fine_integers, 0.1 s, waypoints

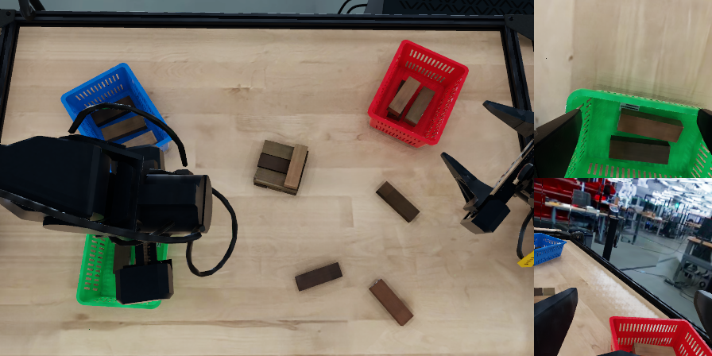R 100 -256 173, 66 75 -4, 73 -64 22, 80. L -8 145 86, 1 -11 -99, -99 -12 0, 79. Camera -118 16 708, 29 -3 -96, -1 -100 3
9992,-25577,17346,-17247,-10235,-18330,7980,-837,14543,8570,22957,-20260,1254,7901

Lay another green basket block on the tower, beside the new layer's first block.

10004,-25586,17379,-17251,-10226,-18333,7980,-1906,16322,8420,21783,-21632,1066,7955
